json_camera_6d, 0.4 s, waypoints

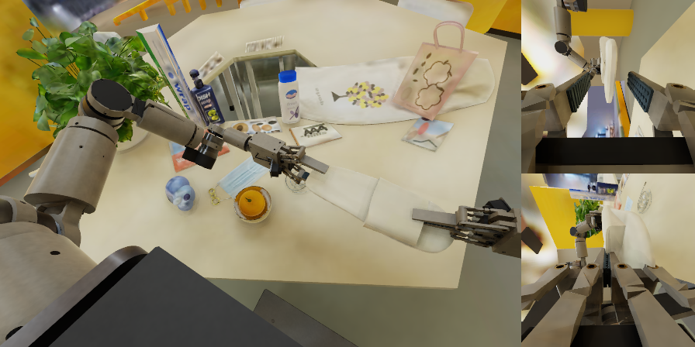R 282 76 394, -87 -12 48, 33 59 74, 0. L 135 5 499, 81 40 -42, 15 55 82, 50. Base. Head 32 58. Camera 624, -17 -56 -81
{"right": {"position": [0.282, 0.076, 0.394], "rotation": [0.374, -0.801, 0.468, 0.328, 0.586, 0.741], "gripper": 0.000}, "left": {"position": [0.135, 0.005, 0.499], "rotation": [-0.562, 0.730, -0.389, 0.148, 0.552, 0.821], "gripper": 0.050}, "base": [0.000, 0.000, 0.000], "head": [0.553, 1.021]}

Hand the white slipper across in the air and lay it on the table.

{"right": {"position": [0.282, 0.076, 0.394], "rotation": [0.375, -0.800, 0.469, 0.325, 0.587, 0.741], "gripper": 0.000}, "left": {"position": [0.134, 0.005, 0.500], "rotation": [-0.561, 0.733, -0.384, 0.152, 0.547, 0.823], "gripper": 0.000}, "base": [0.000, 0.000, 0.000], "head": [0.552, 1.020]}
